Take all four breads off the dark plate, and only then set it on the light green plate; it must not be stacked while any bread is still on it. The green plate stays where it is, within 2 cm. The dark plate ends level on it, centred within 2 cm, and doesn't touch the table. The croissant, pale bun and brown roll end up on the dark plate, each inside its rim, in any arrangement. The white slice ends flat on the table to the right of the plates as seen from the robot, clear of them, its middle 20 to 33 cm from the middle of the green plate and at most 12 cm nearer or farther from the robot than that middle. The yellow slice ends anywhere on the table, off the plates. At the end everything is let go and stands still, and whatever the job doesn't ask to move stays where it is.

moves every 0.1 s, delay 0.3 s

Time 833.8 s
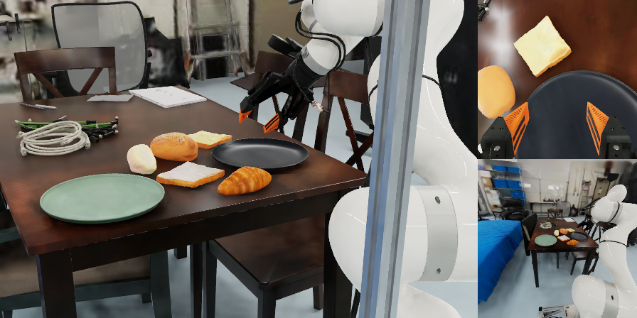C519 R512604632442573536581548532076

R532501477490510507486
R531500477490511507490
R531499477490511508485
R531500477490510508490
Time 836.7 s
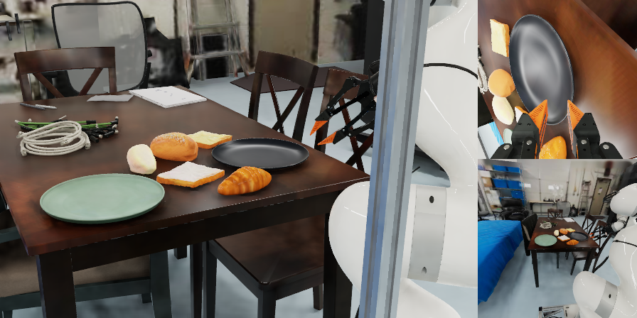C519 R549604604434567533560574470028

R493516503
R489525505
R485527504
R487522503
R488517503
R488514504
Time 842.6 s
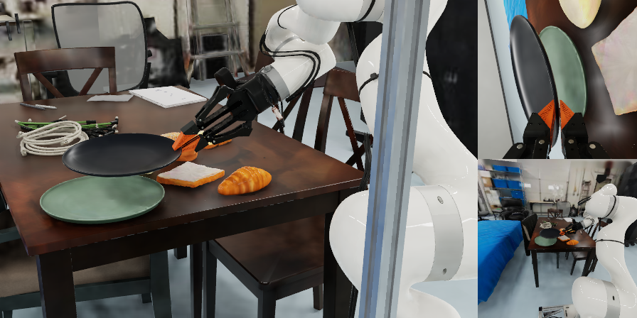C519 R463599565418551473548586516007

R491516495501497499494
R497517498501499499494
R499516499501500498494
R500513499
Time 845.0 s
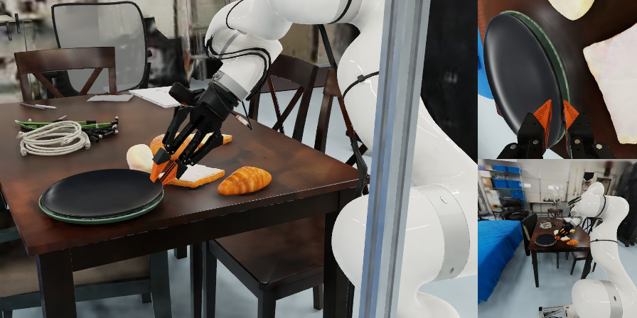C519 R455615560439575473569566530020

R515476509
R513467508
R515464508501505498506
R519466507502509495506
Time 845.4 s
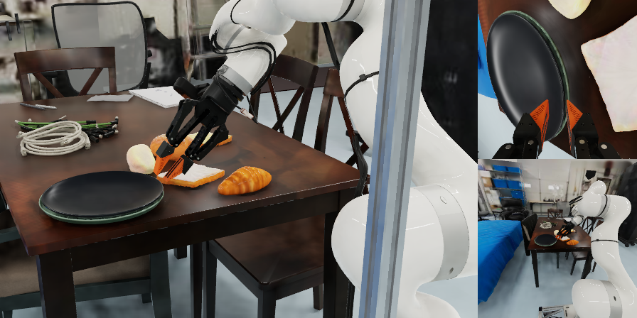C519 R459610561440575473569566529025

R522476504502512492513
R522487503502515490510
R522495501501516489515
R520497499501516489510
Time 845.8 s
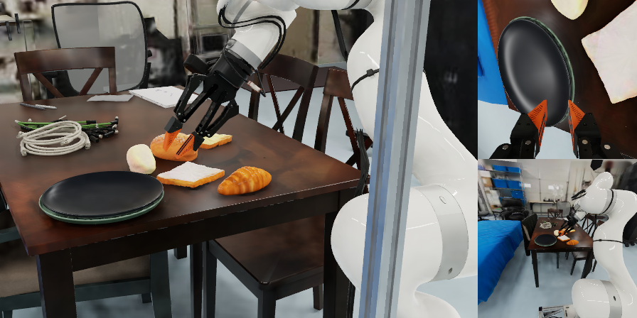C519 R466597563443580481576561522034

R517498498502515489515
R517497498502515489510
R517497498501515490515
R517498499501515490510
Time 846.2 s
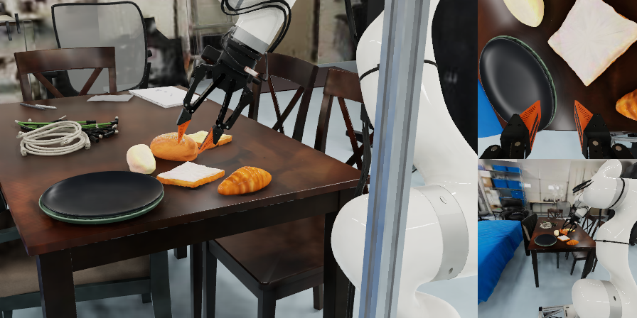C519 R475596564454589495589546503051

R517498499502515489515
R517497498502515489510
R517497498502514490515
R517498499501514490510
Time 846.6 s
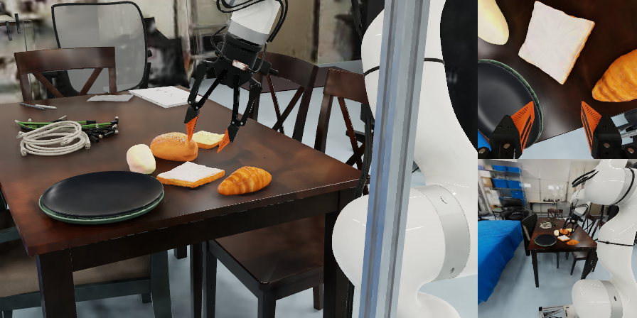C519 R484596564470595506593531481069

R516498499501515490515
R516497499502515489510
R515497499502513490515
R512497499501511492510
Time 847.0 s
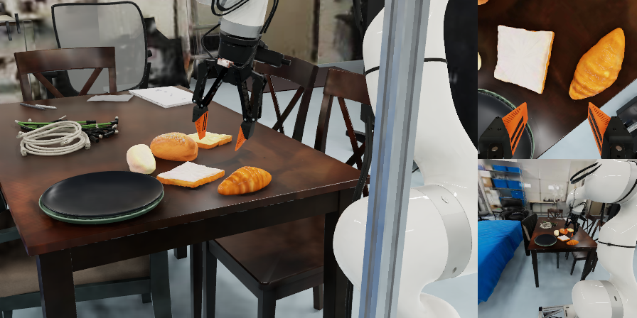C519 R492596564487598513590517460087

R510498500500509494506
R507499500500507495507
R506499500501506496507
R504499499501505497500
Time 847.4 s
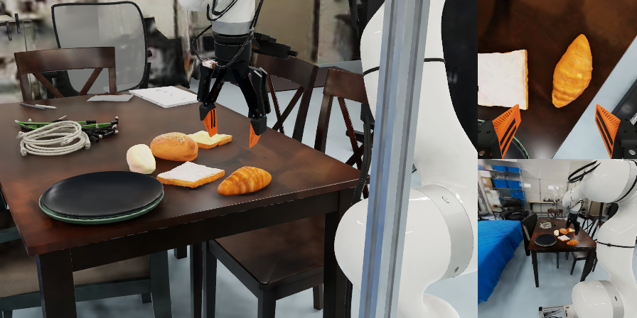C519 R498594564502599515583506445101

R504500499500504497500
R504500499500504497500
R504499500500504497500
R504499500500504497500
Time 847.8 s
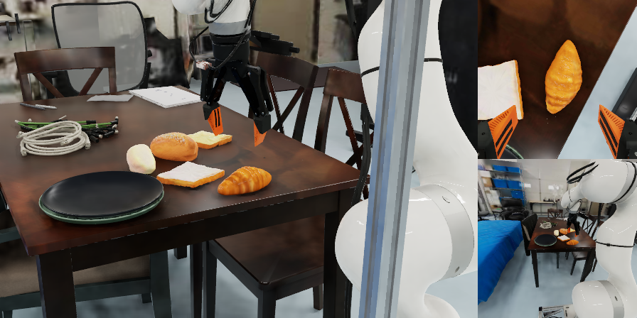C519 R501594564509598516579503438107

R502500500500502498500
hold
hold
hold
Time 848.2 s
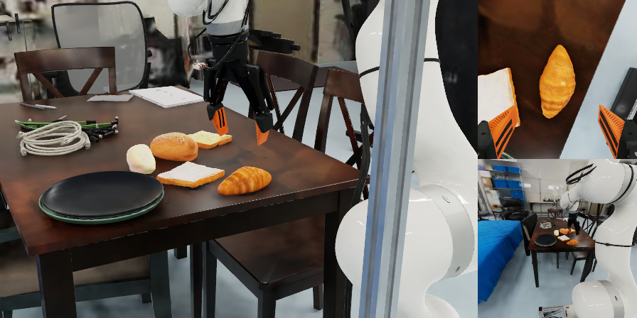C519 R503594564514598515575500434107

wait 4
R501508502
R502516504
R505527506
R508534508
R510535506
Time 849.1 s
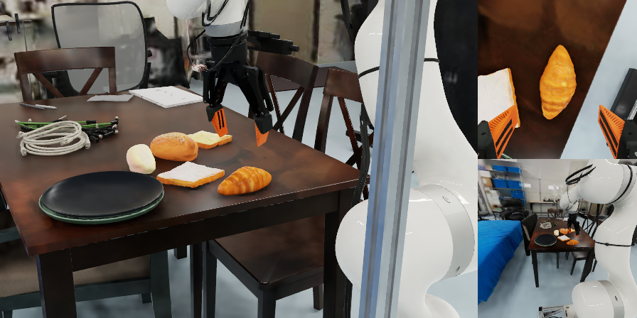C519 R502597565514598515576500435107

R508531504
R506525503
R506519502
R505515502
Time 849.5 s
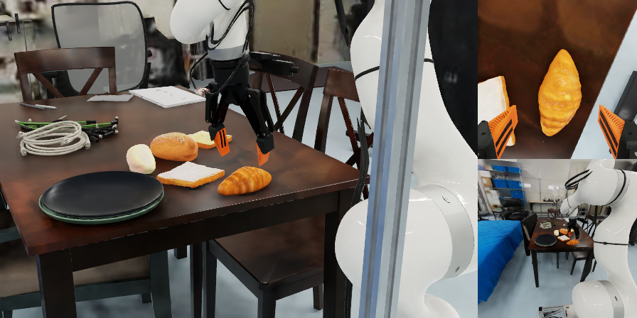C519 R504609567514598515576500435107

R505513502
R505511501
R504509501
R504508501
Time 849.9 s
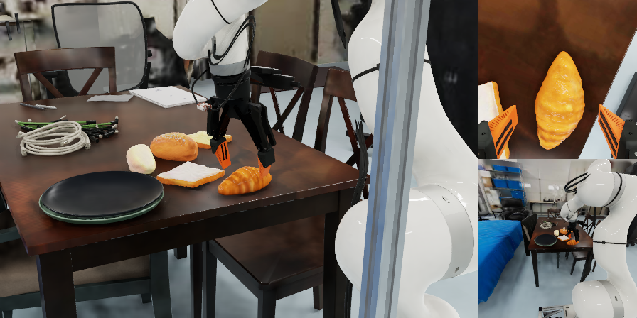C519 R504616568514598515576499435107

R504507501
R504506501
R504506502
R504507501
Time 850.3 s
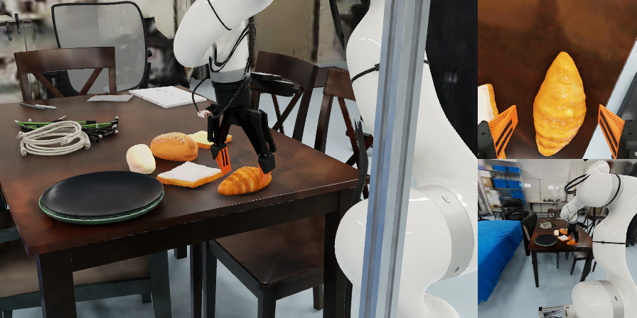C519 R505619568514598515576499435107

R504505501
R504502501500501500460
R504501501500501500460
R504500501500501500460
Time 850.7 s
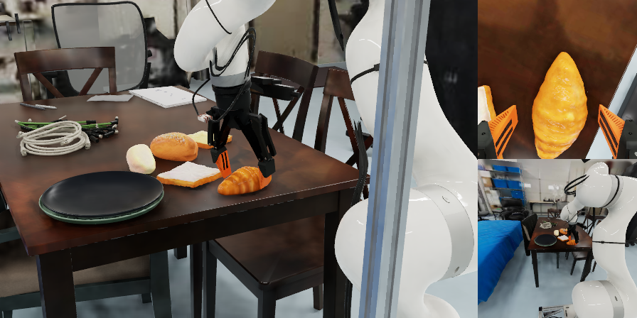C519 R505621568514598515576499435107

R503500501500501500460
R503500502500501500460
R503500501500500500460
R502500501500500500460
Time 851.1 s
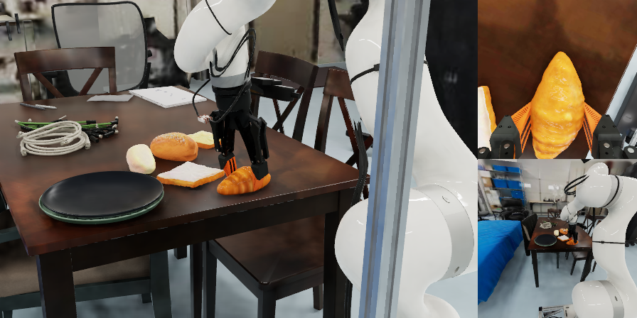C519 R505621568514598515576499435063

R501500500500500500460
hold
hold
hold
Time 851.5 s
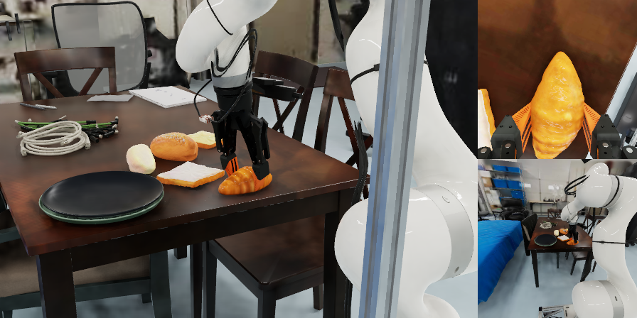C519 R506621568514598515575499434063

hold
R500491500
R499483500
R494474500501499500490
R489471499
R475475496500496501490
R466481495500494501490
R462489493500493500490
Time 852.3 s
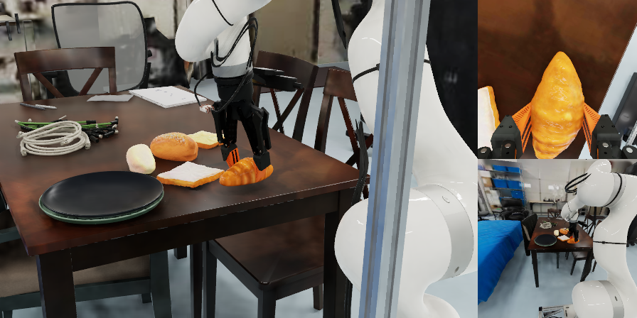C519 R505612568515598515576499434063

R461496492500493500490
R461499492500494500490
R461499492500494500490
R460500492500493500490
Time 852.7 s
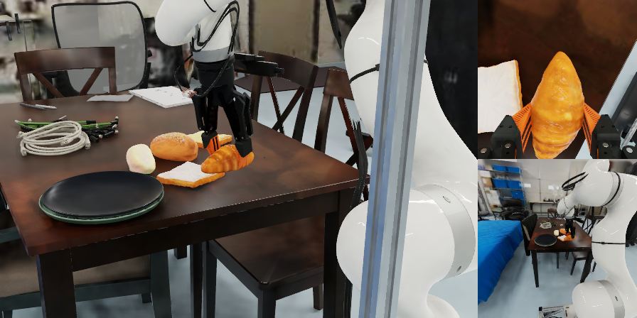C519 R492607566513598516581499441063

R461500492500493500490
R461500491500494500490
R461500491499494500490
R461500491499494500490
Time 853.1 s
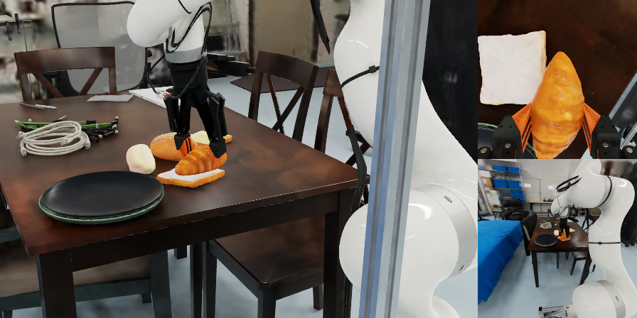C519 R477607563511598518586499448063

R461500492500493500490
R460500491500493500490
R461500491500494500490
R461500491500494500490
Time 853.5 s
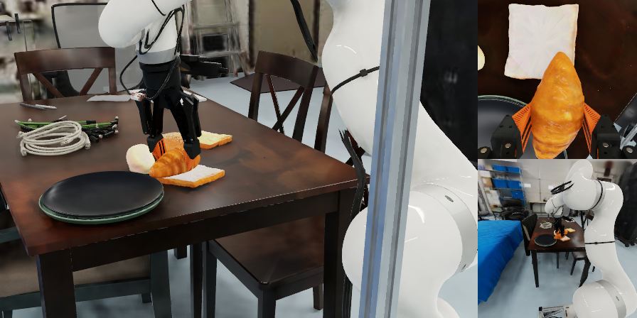C519 R463607560510598518590499456063

R461500491500493500490
R461500491500493500490
R461500491500493501490
R460500491500493501490
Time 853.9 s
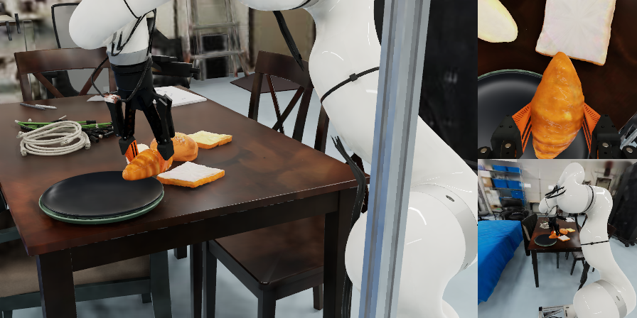C519 R449607557509598519593499464063

R461499491500494500490
R460500490499494500490
R460500490499494500490
R462500491500494500490
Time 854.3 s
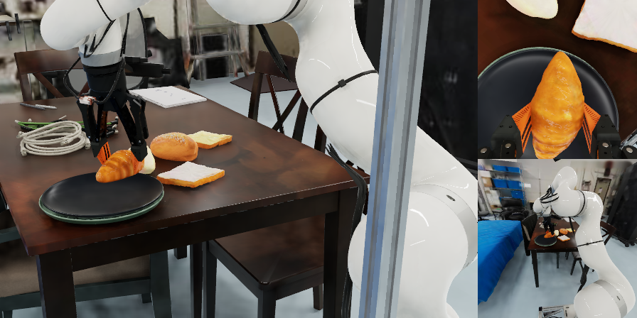C519 R434607554507598519596499472063

R475500494500496500490
R479503494500496500490
R478507494500496500490
R477508492500496500490
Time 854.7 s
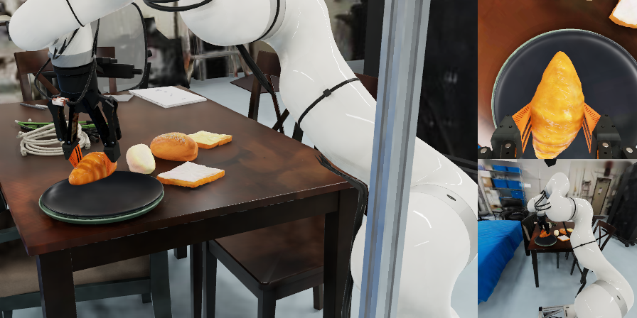C519 R422607552506598519598498479063

R486505494
R491506495
R492509496
R492510495
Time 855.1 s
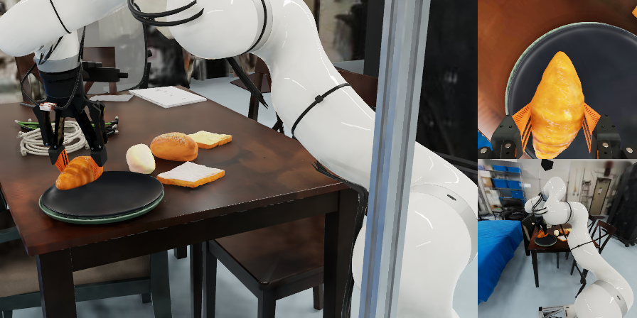C519 R416610551505598520598498483063

R494505496
R495504496
R496506496
R496507496
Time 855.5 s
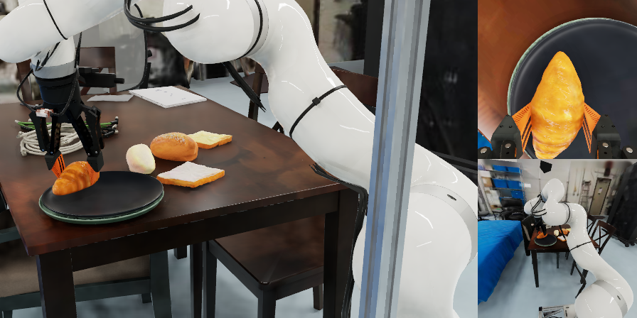C519 R414612551505598519598498483063

R497507496
R497507496
R497507496
R497504496
